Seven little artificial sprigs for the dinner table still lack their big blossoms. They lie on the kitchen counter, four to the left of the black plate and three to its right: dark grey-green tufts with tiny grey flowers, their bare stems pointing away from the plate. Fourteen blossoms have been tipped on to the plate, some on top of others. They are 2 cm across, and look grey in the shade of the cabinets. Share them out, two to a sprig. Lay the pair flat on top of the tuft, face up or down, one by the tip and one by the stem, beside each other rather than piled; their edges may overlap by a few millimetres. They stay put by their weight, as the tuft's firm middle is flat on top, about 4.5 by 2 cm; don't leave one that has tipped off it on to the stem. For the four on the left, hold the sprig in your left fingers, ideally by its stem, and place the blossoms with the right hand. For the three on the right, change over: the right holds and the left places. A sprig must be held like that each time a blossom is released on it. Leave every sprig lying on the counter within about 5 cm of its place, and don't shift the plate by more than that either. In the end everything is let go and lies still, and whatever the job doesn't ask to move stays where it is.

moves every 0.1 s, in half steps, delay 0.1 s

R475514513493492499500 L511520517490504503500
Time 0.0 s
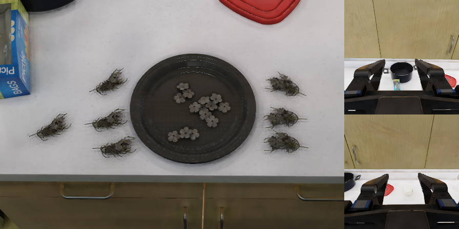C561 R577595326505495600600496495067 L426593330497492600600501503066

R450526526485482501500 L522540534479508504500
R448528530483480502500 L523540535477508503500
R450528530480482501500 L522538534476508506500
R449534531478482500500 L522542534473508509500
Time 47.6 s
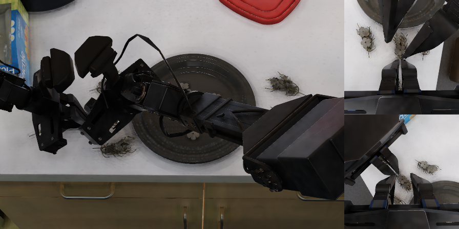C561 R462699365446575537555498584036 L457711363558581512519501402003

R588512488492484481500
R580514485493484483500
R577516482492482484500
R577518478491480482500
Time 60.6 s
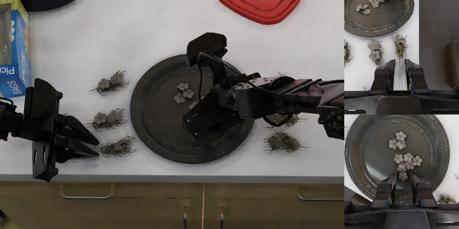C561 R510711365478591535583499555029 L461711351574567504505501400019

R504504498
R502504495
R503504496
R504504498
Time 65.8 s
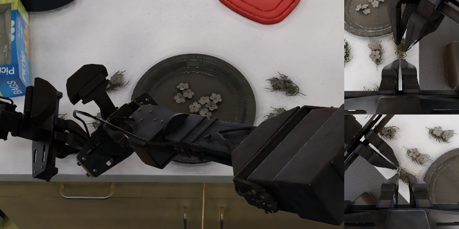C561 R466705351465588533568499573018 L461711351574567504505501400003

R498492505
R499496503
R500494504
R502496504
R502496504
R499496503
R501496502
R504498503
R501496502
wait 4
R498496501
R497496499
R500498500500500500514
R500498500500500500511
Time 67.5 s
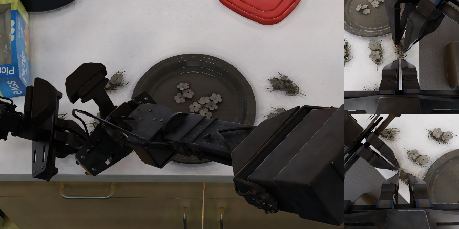C561 R466705351465587533568499573022 L461711351574567504505501400003

R500500500500500500507
hold
hold
hold
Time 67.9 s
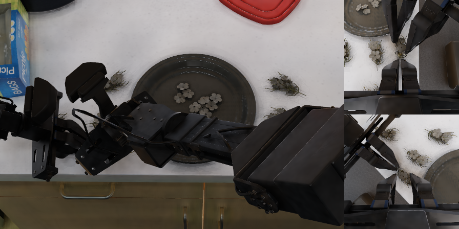C561 R466705351465587533568499573029 L461711351574567504505501400003

R492476506504500503500
R485454515507500505500
R510462533504506503500
R539480545500514500500
R562500558496520497500
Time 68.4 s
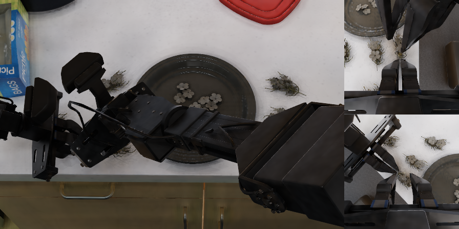C561 R466700355464586536570499572029 L461711351574567504505501400003

R570508565495524496500
R566512561495522494500
R562520553495520494500
R564532550492520493500
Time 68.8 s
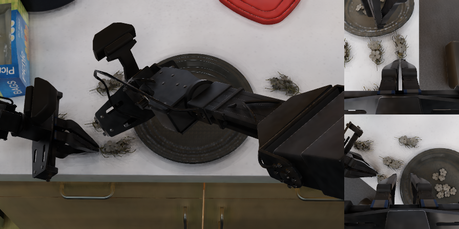C561 R478698366471587539579499561029 L461711351574567504505501400003

R564538545492520493500
R567542546492522493500
R569544545494522492500
R561544538494520492500
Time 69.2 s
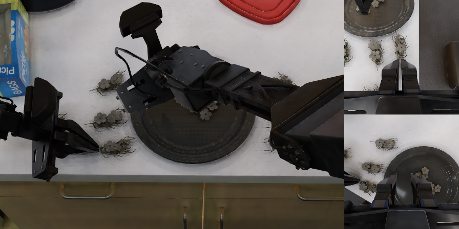C561 R488701375479589539587499550029 L461711351574567504505501400003

R546538528495514494500
R538538521495510494500
R531538516495508496500
R529540512495508496500
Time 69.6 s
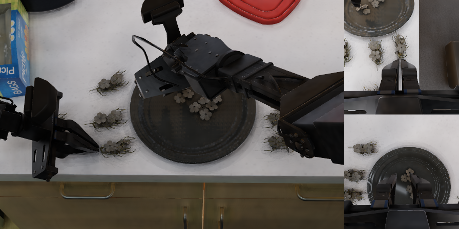C561 R495703381484590540590497543029 L461711351574567504505501400003

R523536510495506496500
R523534509496506497500
R515530503
R511534499
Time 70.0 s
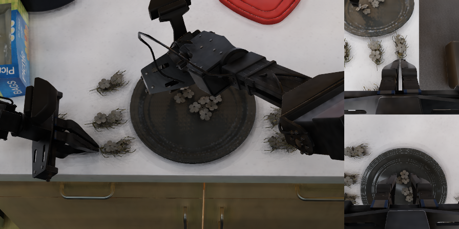C561 R498705383485591540591497541029 L461711351574567504505501400003

R505536497
R504540495
R506540495
R504534495
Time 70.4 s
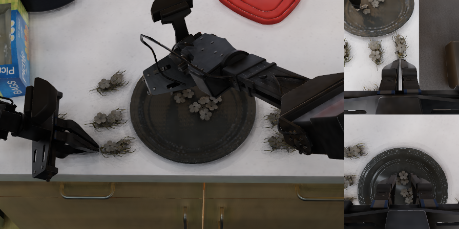C561 R498708383485591540591497540029 L461711351574567504505501400003

R505528497
R504524495
R506524495
R505522497
R505522497
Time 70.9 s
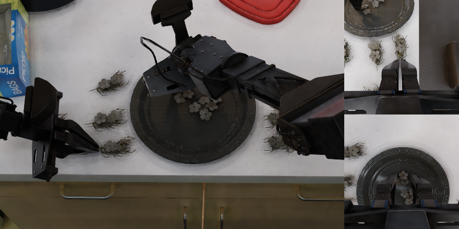C561 R498709383486591540591497540029 L461711351574567504505501400003

R506518495
R503510496
R504506498
R501506497
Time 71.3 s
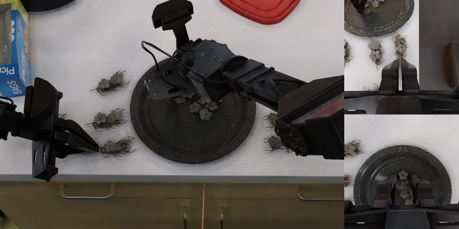C561 R498711383486591539591497540029 L461711351574567504505501400003

hold
hold
R502504499
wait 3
R502502499499500498483
R502502499499500498483
R502502499499500498490
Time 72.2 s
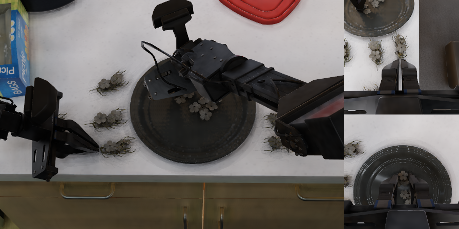C561 R498711383486591539591497540018 L461711351574567504505501400003

R501502497500500500494
R501502497500500500494
R499502498500500500494
R494472510504500503504
R485440524510500506500
R470434500507492505500
R452430473505486506500
R457444475505486504500
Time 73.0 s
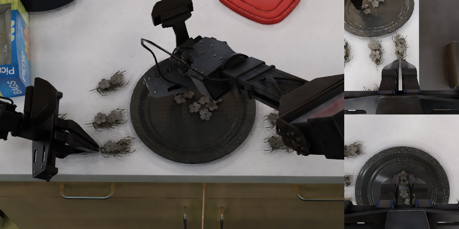C561 R497707382485591539591497542018 L461711351574567504505501400003

R441452461505482504500
R436456452505478504500
R439456453505478504500
R435458448505478506500
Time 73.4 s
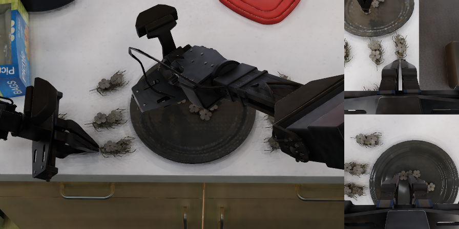C561 R490706373481591536586498551018 L461711351574567504505501400003

R433460445505478506500
R440462450505480504500
R439462448505478504500
R443466451505478506500
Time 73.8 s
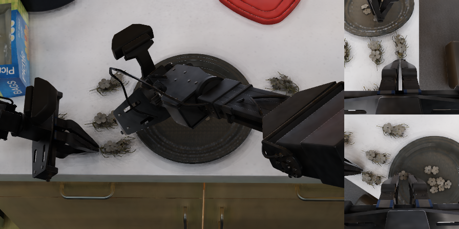C561 R482705363476591534579498561018 L461711351574567504505501400003

R446466456505480506500
R454468468505486506500
R461472473505488504500
R464474478505490504500
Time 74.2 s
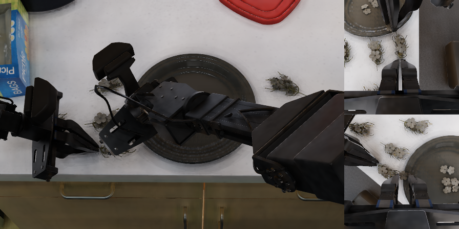C561 R477705356473591532574499567018 L461711351574567504505501400003

R468474483505490504500
R470474486505492504500
R473476487505492504500
R476474492505494504500
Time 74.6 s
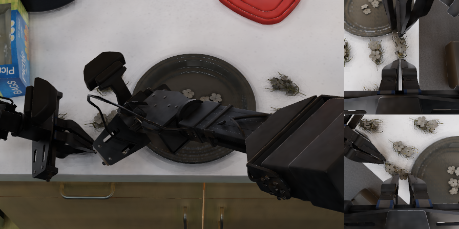C561 R474705353471591531571499570018 L461711351574567504505501400003

R480478497505496504500
R484484499504496503500
R484490499
R486490498
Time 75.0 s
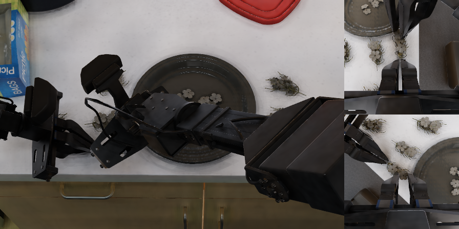C561 R473705353471591531571499570018 L461711351574567504505501400003

R486490498
R486490498
R486490498
R484488499
R486490498
R489490501
R491492500
R495492503
R495494503
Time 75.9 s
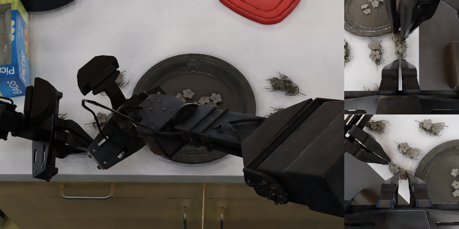C561 R472705352470590531570499571018 L461711351574567504505501400003

R496492505
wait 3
R499496498
R497492499
R496494500
R496496500
